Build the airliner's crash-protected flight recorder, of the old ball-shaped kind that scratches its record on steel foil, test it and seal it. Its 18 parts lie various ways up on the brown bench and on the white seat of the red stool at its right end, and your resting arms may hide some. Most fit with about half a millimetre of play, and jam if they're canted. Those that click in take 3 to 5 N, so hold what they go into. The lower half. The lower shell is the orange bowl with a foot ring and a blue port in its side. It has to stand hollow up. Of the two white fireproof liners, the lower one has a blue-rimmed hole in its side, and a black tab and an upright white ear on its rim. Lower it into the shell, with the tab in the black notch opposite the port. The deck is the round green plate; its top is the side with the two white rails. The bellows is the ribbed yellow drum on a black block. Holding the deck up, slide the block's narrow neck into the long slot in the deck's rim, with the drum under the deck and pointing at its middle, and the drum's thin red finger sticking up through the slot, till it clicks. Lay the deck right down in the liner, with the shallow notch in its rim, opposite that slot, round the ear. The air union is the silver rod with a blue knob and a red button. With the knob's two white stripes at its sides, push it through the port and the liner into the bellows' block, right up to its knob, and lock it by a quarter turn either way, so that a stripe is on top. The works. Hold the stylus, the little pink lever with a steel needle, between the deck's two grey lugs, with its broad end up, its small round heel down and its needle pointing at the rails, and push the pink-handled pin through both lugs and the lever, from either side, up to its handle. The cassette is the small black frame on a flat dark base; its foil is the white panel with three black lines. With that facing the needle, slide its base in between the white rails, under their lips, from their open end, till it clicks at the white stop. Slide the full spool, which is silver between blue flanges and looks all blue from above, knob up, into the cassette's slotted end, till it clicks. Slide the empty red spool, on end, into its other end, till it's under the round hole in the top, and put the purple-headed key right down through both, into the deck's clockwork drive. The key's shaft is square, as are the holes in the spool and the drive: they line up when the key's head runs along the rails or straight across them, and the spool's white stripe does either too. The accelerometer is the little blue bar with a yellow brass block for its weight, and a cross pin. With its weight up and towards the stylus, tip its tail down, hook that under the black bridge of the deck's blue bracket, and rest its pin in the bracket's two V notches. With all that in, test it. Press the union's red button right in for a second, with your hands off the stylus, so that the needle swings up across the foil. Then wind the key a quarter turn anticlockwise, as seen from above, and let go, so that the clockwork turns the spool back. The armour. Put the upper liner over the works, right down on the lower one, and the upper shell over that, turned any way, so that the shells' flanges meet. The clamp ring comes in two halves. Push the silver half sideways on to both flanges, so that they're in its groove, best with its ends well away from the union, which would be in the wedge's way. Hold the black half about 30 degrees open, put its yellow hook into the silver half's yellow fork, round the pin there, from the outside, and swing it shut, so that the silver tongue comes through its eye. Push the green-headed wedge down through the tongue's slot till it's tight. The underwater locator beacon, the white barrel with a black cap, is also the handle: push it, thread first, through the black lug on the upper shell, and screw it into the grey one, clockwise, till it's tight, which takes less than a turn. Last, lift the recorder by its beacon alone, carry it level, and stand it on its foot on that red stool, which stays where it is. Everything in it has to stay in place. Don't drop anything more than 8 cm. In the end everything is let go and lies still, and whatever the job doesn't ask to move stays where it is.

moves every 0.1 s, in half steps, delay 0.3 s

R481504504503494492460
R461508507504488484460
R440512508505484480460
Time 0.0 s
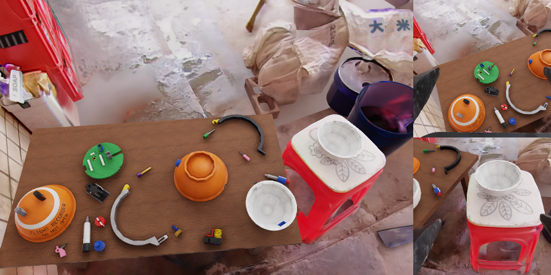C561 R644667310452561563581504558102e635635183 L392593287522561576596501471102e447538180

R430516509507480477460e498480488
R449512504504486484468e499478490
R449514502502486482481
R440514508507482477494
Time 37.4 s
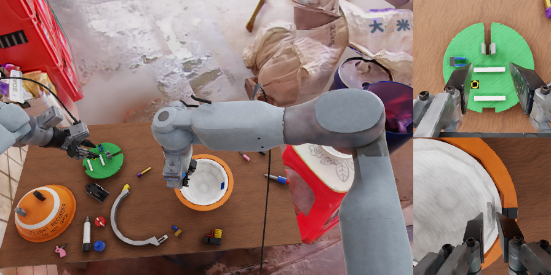C561 R481709331503600504401502510015e564600314 L406709351536592518548498412039e396583271

R523460450502500500540
R523474447500498498540
R525486445500498498539
R530494437502500498527
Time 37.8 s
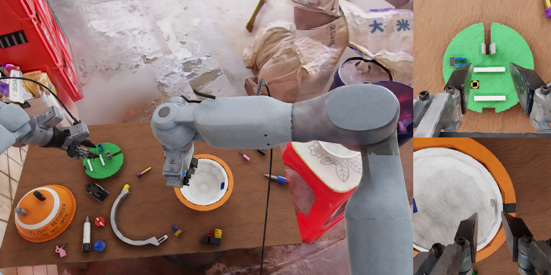C561 R484700326503600504401502512046e567596313 L406709351536592518548498412039e396583271

R533498430502500498514
R533498430502498496500
R535498432504498497500e513472490
R535500432e511472489
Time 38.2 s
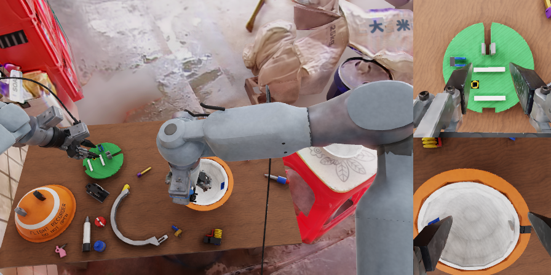C561 R490699315504600506401503513084e572592312 L406709351536592518548498412039e396583271

R536516436502498496500
R534534442
R529540443502500496500
R527544449
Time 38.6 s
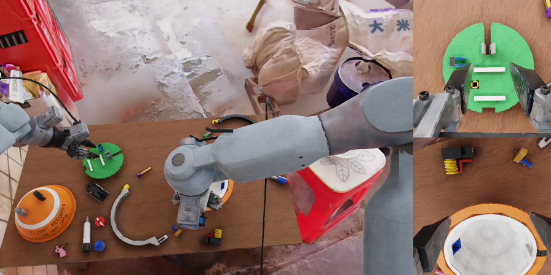C561 R496700302506599509401505513084e575589310 L406709351536592518548498412039e396583271

R520544456
R517540464e497538510
R512530471e499538510
R509520477
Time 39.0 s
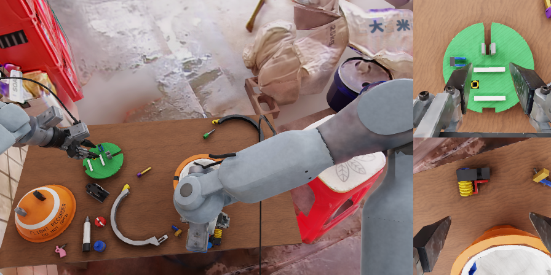C561 R501708293507599510401505514084e574592311 L406709351536592518548498412039e396583271

R508516485
R508516487
R508514487
R506512489e501524504
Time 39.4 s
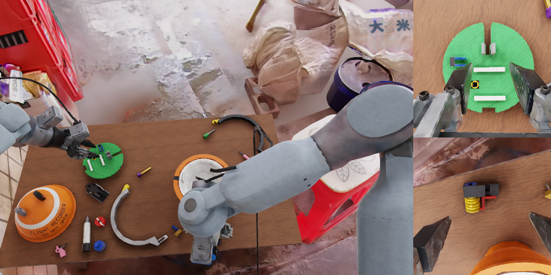C561 R503713289507599510401506513084e574597313 L406709351536592518548498412039e396583271

R506510489e501526504
R504508486
R503508490
R503508492
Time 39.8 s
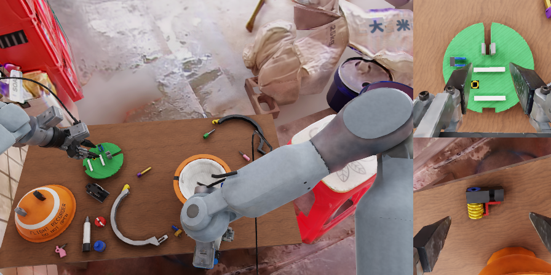C561 R504716288508599510401506513084e574600313 L406709351536592518548498412039e396583271

R503506494
R501502496e500510502
hold
hold
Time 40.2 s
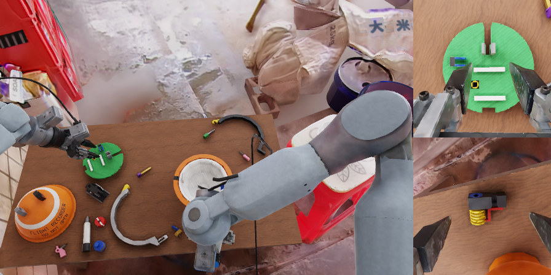C561 R504717286508599510401506514084e575602313 L406709351536592518548498412039e396583271

hold
hold
R504524501502498498483 L507516505498498500492
R506546503502498498483 L515532510500498500492
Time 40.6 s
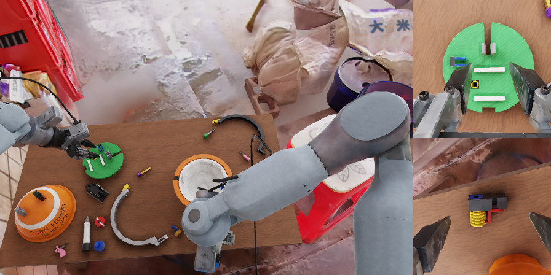C561 R504717286508599510401506513084e574603314 L406709351536592518548498412039e396584272

R504538497498498498489 L514528504500500500495
R502530500e504536502 L514526502
R500530502e506542503 L515530508
R502528496 L515530506
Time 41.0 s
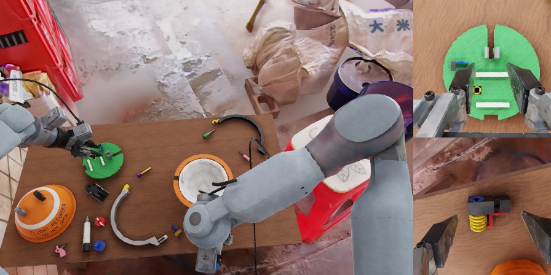C561 R505723287508599511401507513068e574607314 L408713352536591518549498413032e396586274

R502516500 L508518503
R502516502 L506514503
R500518502e506526501 L506516503
R502518500e506528499 L508516501
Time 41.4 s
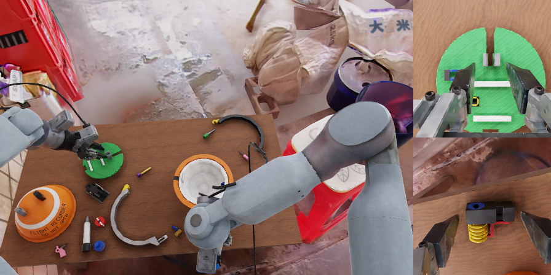C561 R505727287508599511401507512068e574612315 L410718354536591518548498413032e397589276

R500512498 L506512501
R500506500 L506510503
L506512503
L506514501
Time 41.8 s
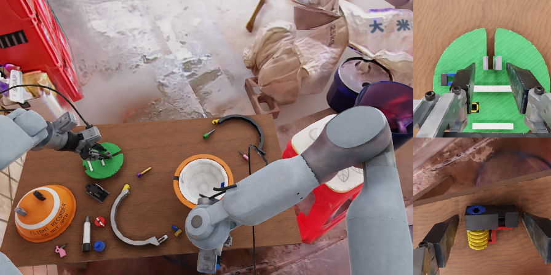C561 R505730287508599511401507512068e575615315 L411720354536591518548498413032e398590278

L506512501
R500502502500498500460 L504508501
R500502502500498500460
R500500500500500500460
